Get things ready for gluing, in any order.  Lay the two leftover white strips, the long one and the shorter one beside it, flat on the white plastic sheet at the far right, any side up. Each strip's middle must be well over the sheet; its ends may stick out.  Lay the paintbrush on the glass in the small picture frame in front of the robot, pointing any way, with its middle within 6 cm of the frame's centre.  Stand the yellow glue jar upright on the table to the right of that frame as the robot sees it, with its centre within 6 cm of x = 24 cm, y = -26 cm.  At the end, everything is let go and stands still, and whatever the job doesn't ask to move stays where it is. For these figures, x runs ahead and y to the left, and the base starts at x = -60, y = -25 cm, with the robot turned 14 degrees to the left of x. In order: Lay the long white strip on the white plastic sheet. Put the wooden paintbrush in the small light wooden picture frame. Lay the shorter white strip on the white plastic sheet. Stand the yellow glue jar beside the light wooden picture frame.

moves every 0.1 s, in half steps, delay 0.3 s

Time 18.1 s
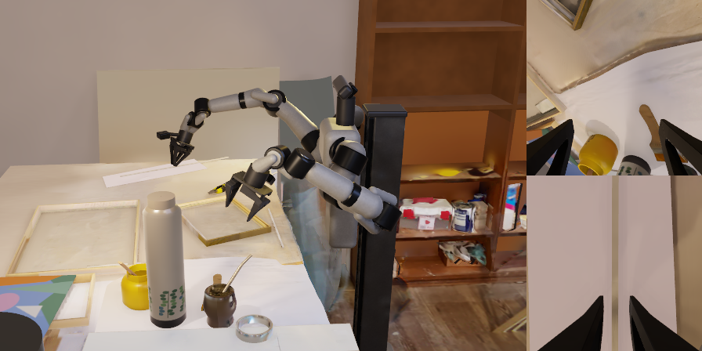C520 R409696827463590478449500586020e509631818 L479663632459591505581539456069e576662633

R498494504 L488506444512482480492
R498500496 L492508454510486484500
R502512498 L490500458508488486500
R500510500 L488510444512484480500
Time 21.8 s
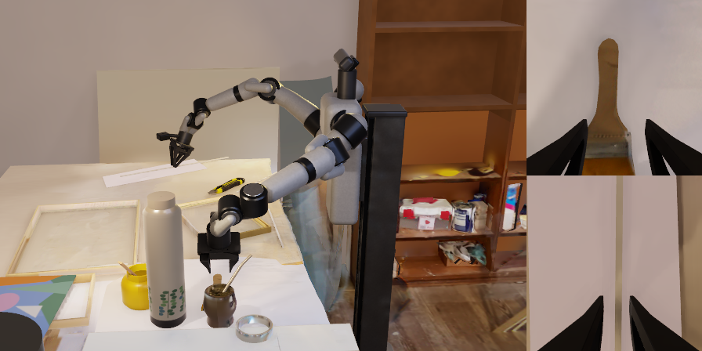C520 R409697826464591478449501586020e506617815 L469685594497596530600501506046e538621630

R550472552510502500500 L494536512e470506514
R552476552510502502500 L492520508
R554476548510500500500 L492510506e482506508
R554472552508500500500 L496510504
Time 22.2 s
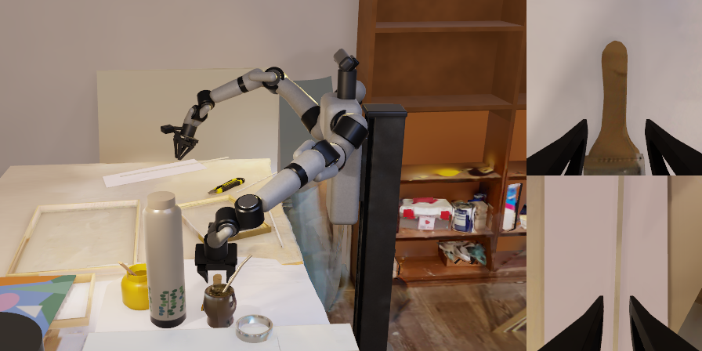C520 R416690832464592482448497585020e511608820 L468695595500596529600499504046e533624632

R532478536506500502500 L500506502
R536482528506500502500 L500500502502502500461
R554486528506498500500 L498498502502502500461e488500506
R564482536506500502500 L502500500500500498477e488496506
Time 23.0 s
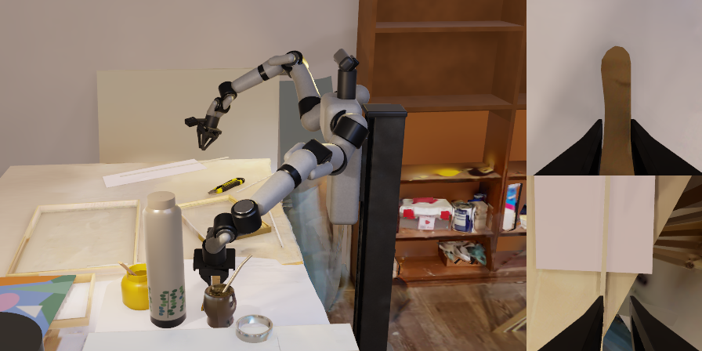C520 R437685846465593490446489584020e529597832 L466697597499596529600501502022e529624634

R538488508 Le494500504
R528480496500494506500 L498496498e492504504
R550484492498492504500e542460496
R568492491496494502500e546456486
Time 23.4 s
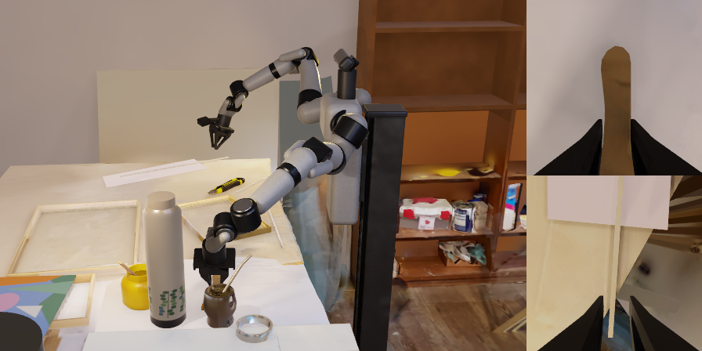C520 R450686849468594490445490583020e539593836 L466697597498596529600501503022e529623634

R528484490498496506500
R524482484500494506500
R544490478498492506500 L498498502
R568504473496492500500 L498494500
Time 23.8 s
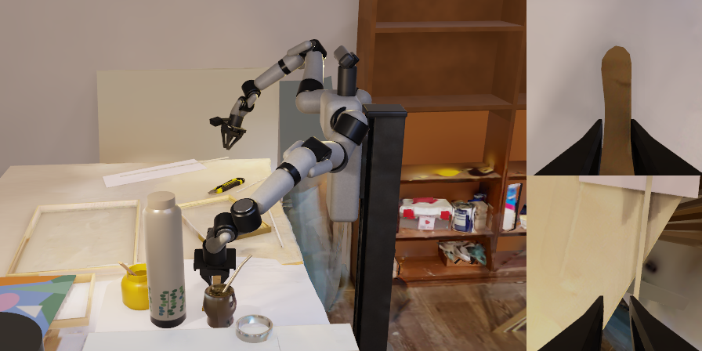C520 R461686848468594487443492581020e545586835 L467697596499596529600500503022e529623634

R536498484498494502500e518480478 L498492500
R524492478498492506500e516482478 L500484500
R536498464494490506500e520480476 L498472500
R558510452492490502500e520480474 L496464496
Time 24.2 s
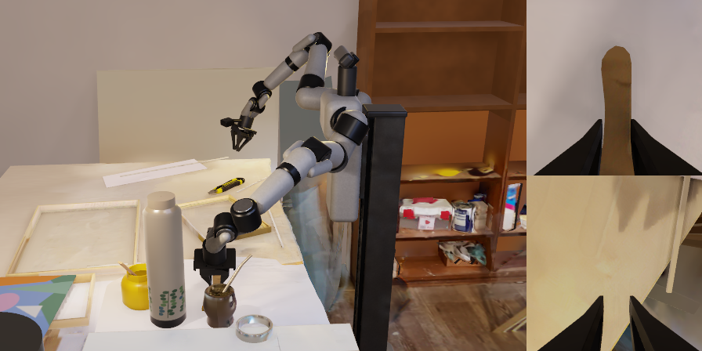C520 R472686842466592481438493578020e550579832 L467697597500596529600500503022e529622634

R530502470496492504500e514490480 L496474498
R522496468496492504500e514490480 L498470498
R530496456492490506500e518490478 L502462498e504476500
R544504442488488506500e520490478 L496448496
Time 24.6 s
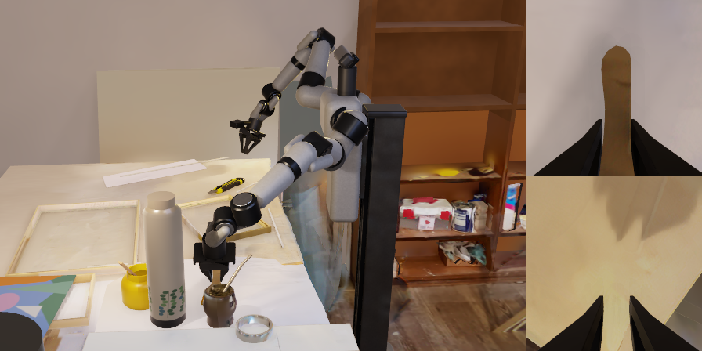C520 R480687834466590474434496575020e553576829 L467692597499596530600500502022e530617634

R524506466494492504500 L490464496
R522506460494492504500 L498490500
R526500444492488508500 L504504498
R533504432488488508500 L508508498
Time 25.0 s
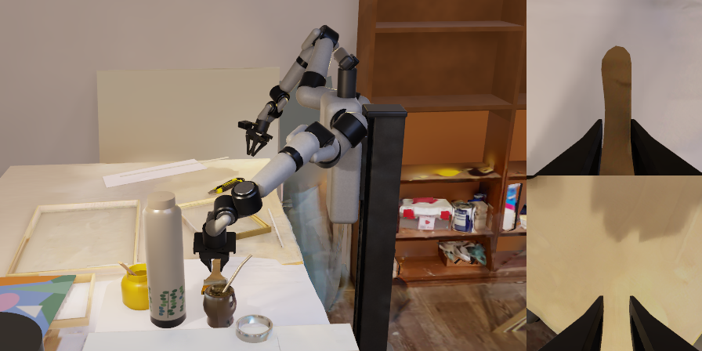C520 R486687826464587467431499572020e555574827 L465684597497596529600502502022e530613634

R518502460494492506500 L506506496
R514500460494492506505 L504504496
R518498444490490508505 L504504498
R525500430488488508500e518508506
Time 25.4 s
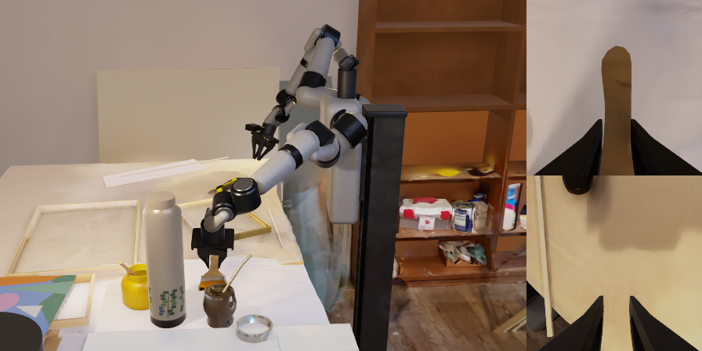C520 R491687815463583459426501567020e556573825 L466684597498596529600502502022e531612634

R514500458494492506500e518510508
R506502462494494506500
R508504458492492506500
R512508454490492506500
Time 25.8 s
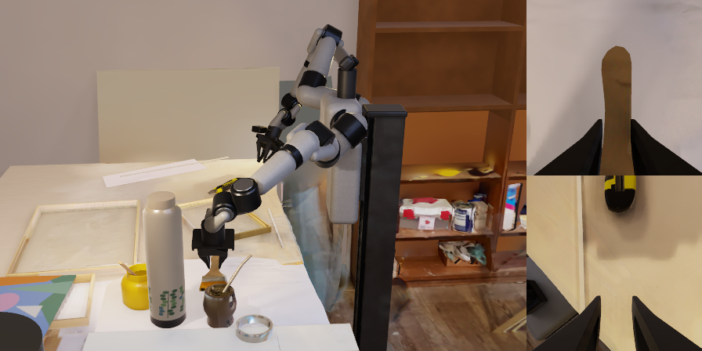C520 R496687806462579452422502563024e558573825 L466684597498596529600501503022e531612634

R510508464494494506500
R510510470494494502500e514520514
R506508478e518520514
R498508488
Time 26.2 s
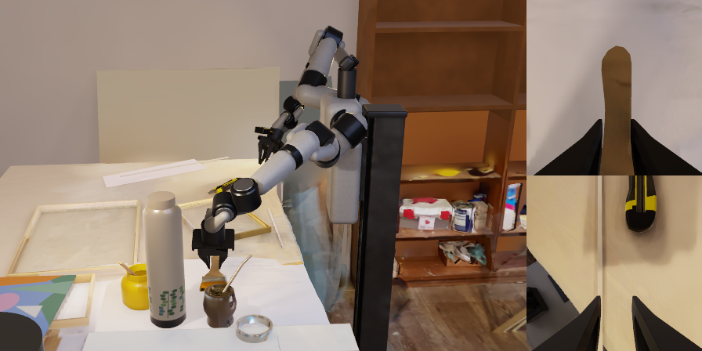C520 R497687799461575447420500559024e559575827 L466684597498596529600501503022e531612634

R500514496
R504520498
R504522496
R504524496e510528518
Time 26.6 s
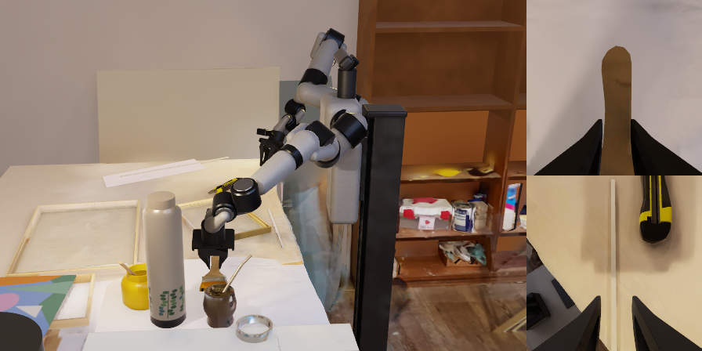C520 R498687795461573444418501558024e561577829 L466684597498596529600501503022e531612634

R502520498500498500500e514528516
R494506498
R492500498
R498504498
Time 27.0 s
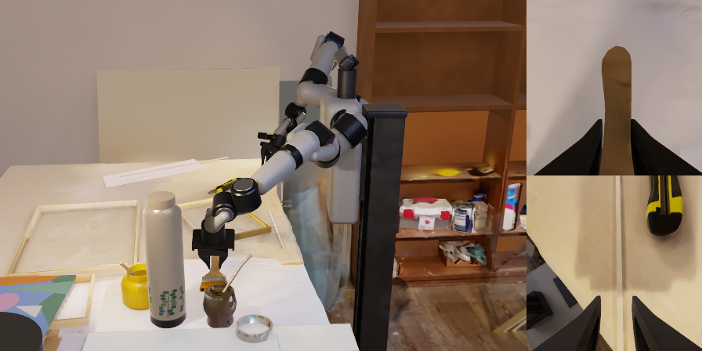C520 R499691795461573444419502559024e561580831 L466684597498596529600501503022e531612634

R498504498
R498504498
hold
hold
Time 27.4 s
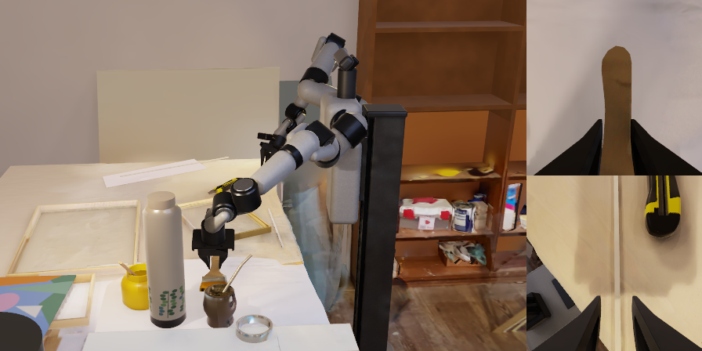C520 R498691795461573444419501558024e562581831 L466684597498596529600501503022e531612634

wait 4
R500508502
R500514502
R500514500
R502516498
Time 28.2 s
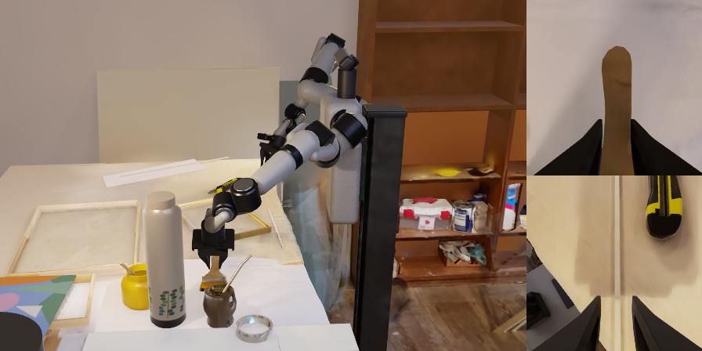C520 R498691795461573444418501557024e562582832 L466684597498596529600501503022e531612634

R500518500
R500516502e508522510
R500514500e512522510
R498510498
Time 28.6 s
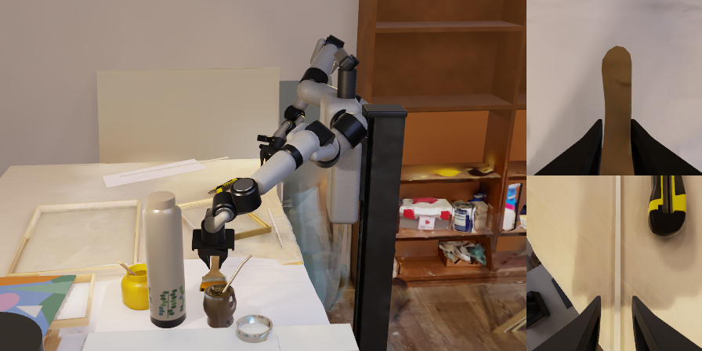C520 R498694795462573443418501557024e561584833 L466684597498596529600501503022e531612634

R496508496
R502510498
R504512498
R502512498
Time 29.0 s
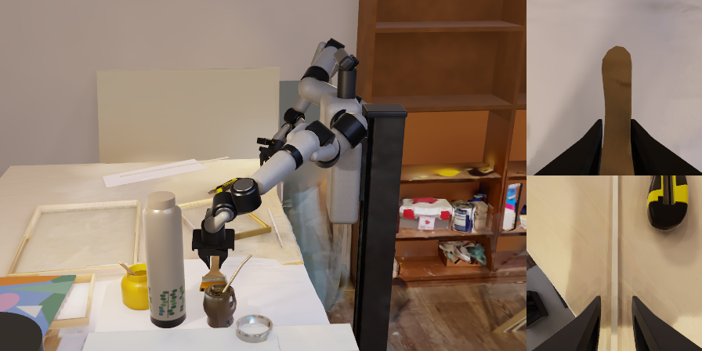C520 R498696795462573444418501557024e562587834 L466684597498596529600501503022e531612634

R504512500
R504512500
R502512500
R502512498e508516504
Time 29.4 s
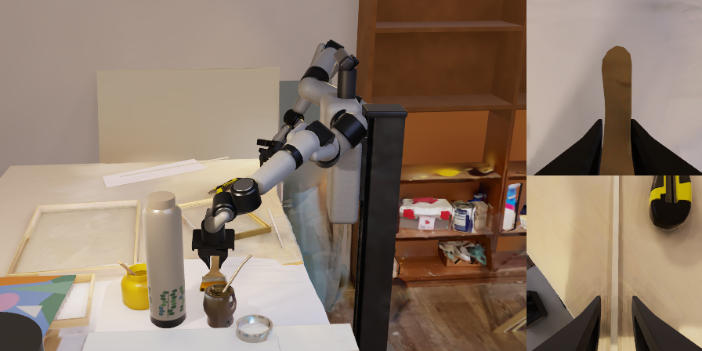C520 R498697795462573443417501556024e562588835 L466684597498596529600501503022e531612634

R500500500
hold
hold
R504502500
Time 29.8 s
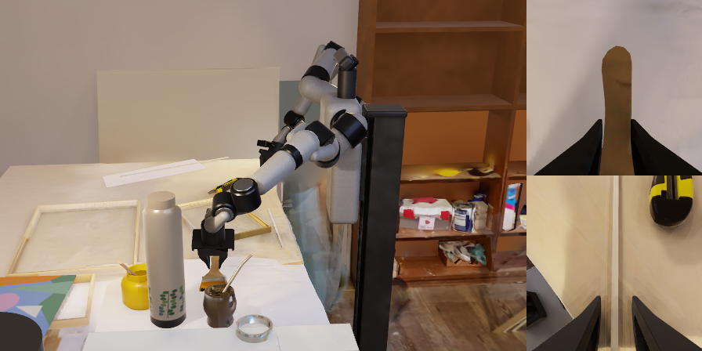C520 R498698795461573444418501557025e562589835 L466684597498596529600501502022e530612634

R504502500
hold
R502502500500500500475
R502502500500500502475
R500502498500500500488
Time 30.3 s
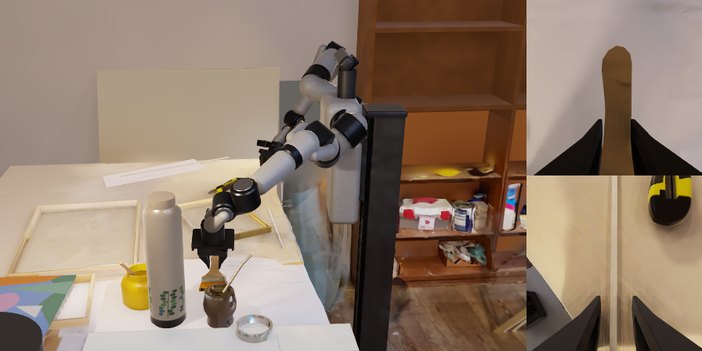C520 R498698795461573444418501557025e563589835 L466684597498596529600501502022e530612634

R502502500
hold
hold
R500488500
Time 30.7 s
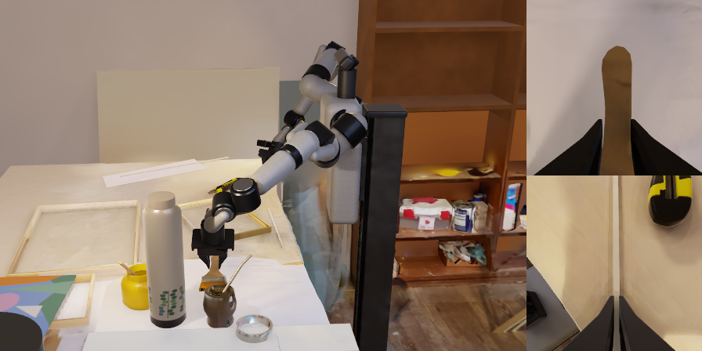C520 R498698795461573444418500557004e564588835 L466684597498596529600501502022e530612634

R500476500
R500454500
R502442498
R500442502
R500450502
R500472502
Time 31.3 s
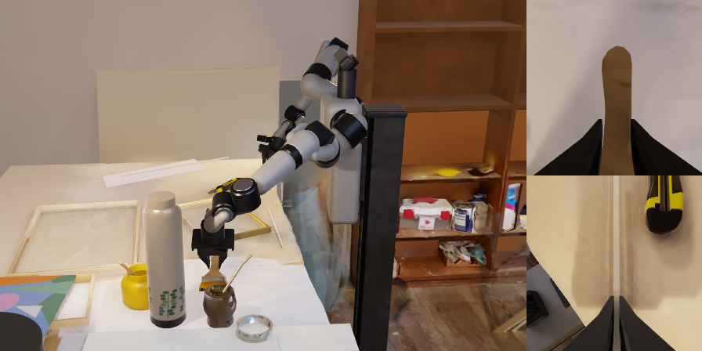C520 R498690796462573444418500557004e567584832 L466684597498596529600501502022e530612634

R500490500
hold
hold
hold
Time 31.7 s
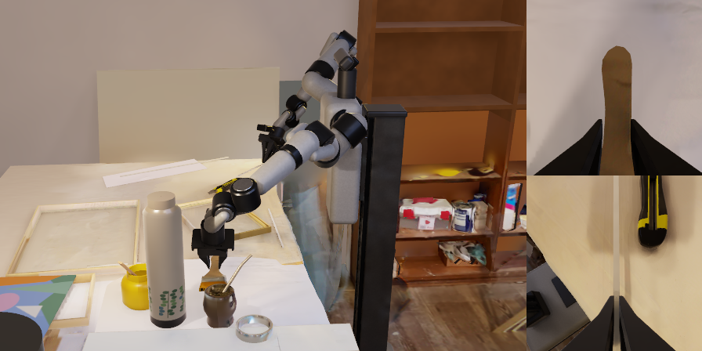C520 R498683796461574445418500557004e571579829 L466684597498596529600501502022e531610634

R482502504498502500496 L500502522
R462504512498506500496 L498502542500502498490
R442504519500508502496 L489492562
R436506521500508502496 L479482570500504506490
R438504519500508502496 L485484566498504506490
R438504519500510500496 L491492566
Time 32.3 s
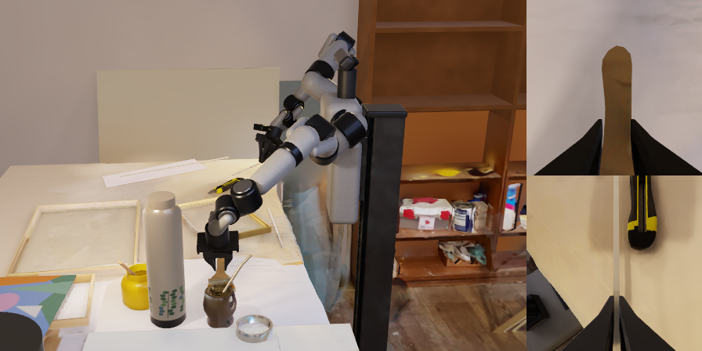C520 R492683798460573445420501560004e569581830 L468687604502595530600497503022e531605635

R434504519500510500496 L493494570
R428504521500510502496 L491492572e506456518
R452504512498506502496 L492492544e510474510
R454506512498506502496 L492494546500502504490
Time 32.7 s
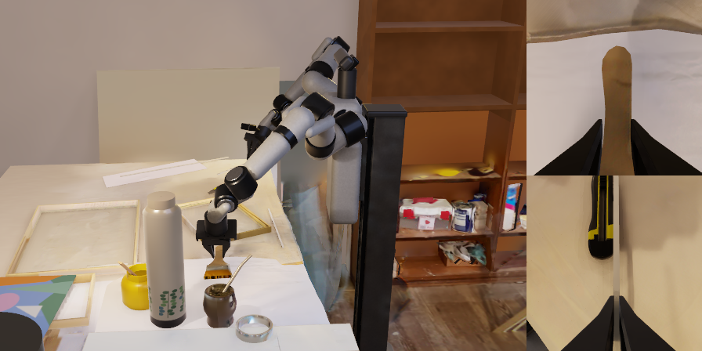C520 R478684803456574449425501566004e564586834 L467686621501595530600498501022e531592640

R442508521500510500496 L497498558
R428504523500512502496 L497498576
R452504510500506502496 L492494544
R452506512500506502496 L492494546500500502490
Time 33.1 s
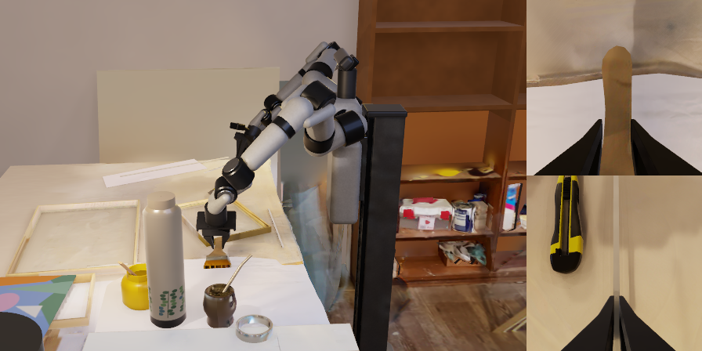C520 R469684807454574451428501570004e560591837 L467686631501595531600499500022e531587643

R440506521500510502496 L493498562
R428504523498512502496 L491494580502502504490
R454506510498508502496 L490494548
R454506510500508502496 L490496548
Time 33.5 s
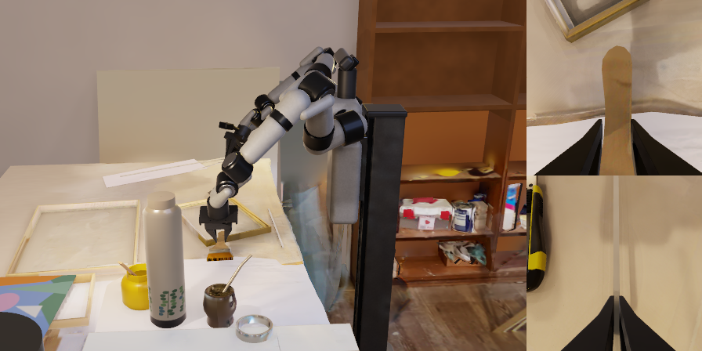C520 R459684811451574454432501574004e555597839 L467686642503595530600498499022e531582646

R440506519500510500496 L493498562500500502490
R424502521500512502496 L495496582
R452504508498506502496 L492496548e506494502
R456506506498506502496 L494498548e508498498
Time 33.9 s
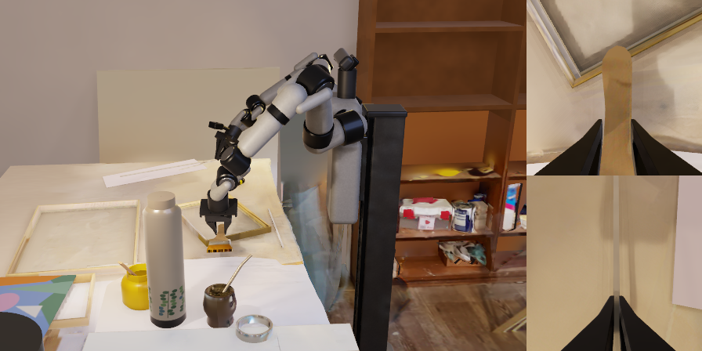C520 R448685815448574457437501578004e550603840 L467685654503595530600498498022e530578649

R442506519500510500496 L495498564500500504490
R428504521498510502496 L495498582
R452504504 L494496548500500502490
R460508504498504502496 L496500546
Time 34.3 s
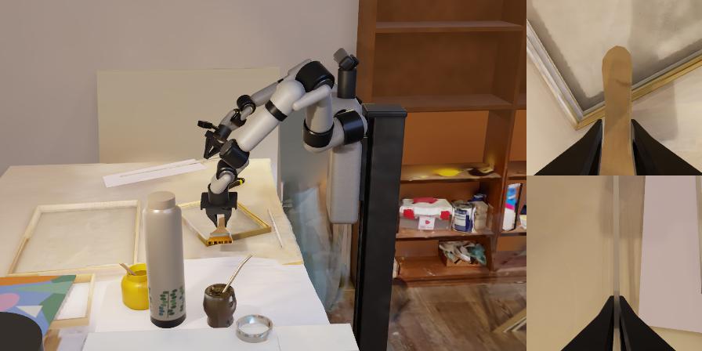C520 R438686819445574461443501582004e544610840 L467685666503595530600498497022e530576651

R454514512500508500496 L497502560500500502490e496504500
R444514514500508500496e466560490 L499500580e494508500
R464512500e478546494 L500504550
R484524494 L500506550
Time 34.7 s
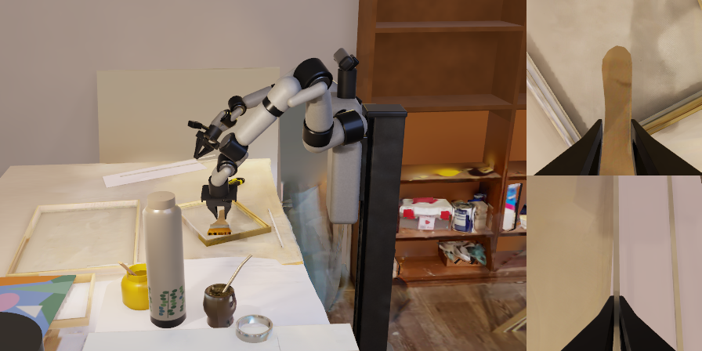C520 R429688823443574464447501585004e538617839 L465684677502596529600499496022e529575653

R500546498500502498496 L499504560502500500490
R498550498 L501502578
R498534496 L500506544
R498524498 L502514544e486522494
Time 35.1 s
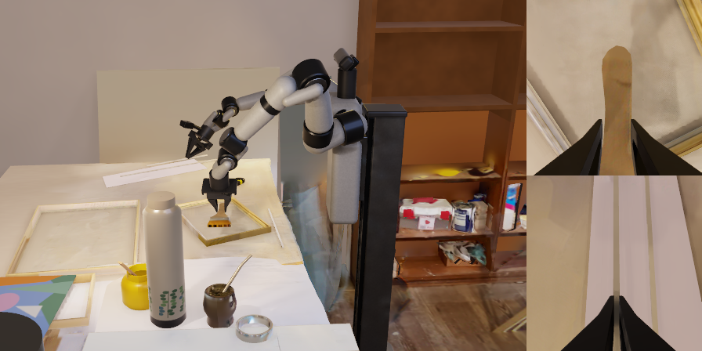C520 R423689823442573465449501586004e534623838 L465683690502595530600500495022e527576653

R496518500 L500518550e482530492
R496518498 L502516560
R498516498 L502514534
R498510498500500502518 L500524516
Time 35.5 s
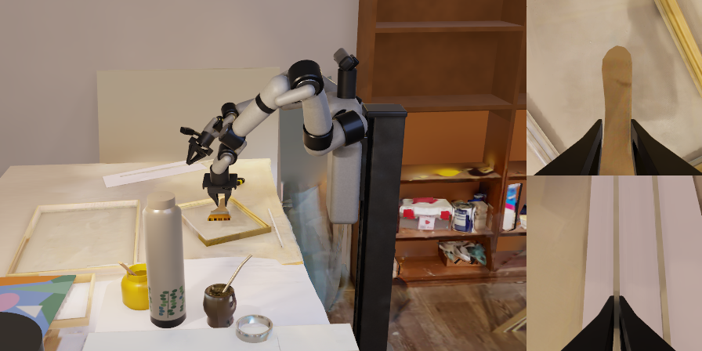C520 R423694823442573464449501586004e533626838 L465684701502595530600500494022e524578655

R498508500500500502518 L498530508e488534484
R498506500500500500514 L498530504e490540478
R498506502 L496524504
R498504502 L492518504
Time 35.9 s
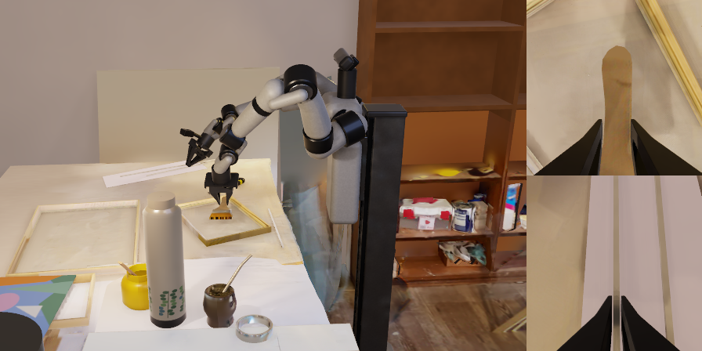C520 R423695823442573464448501586019e533627837 L466688705503595530600499495022e521581655

L490510504
L494512500e498522488
L494514500e498526486
L496516500
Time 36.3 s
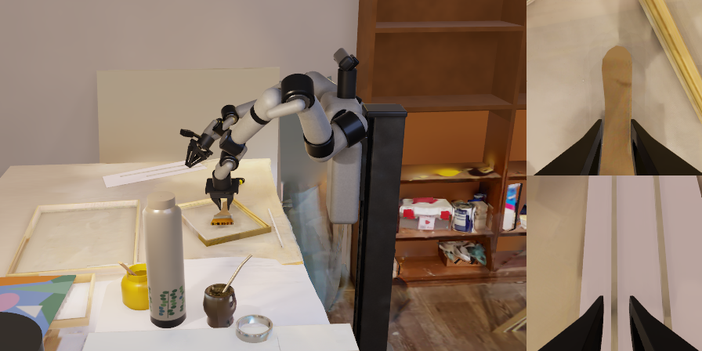C520 R423696823442573464449501586020e533627837 L466692706503595531600498495022e519586653

L494512500
L492506500500500504520
L490502500500502504520
L492502500500500502516
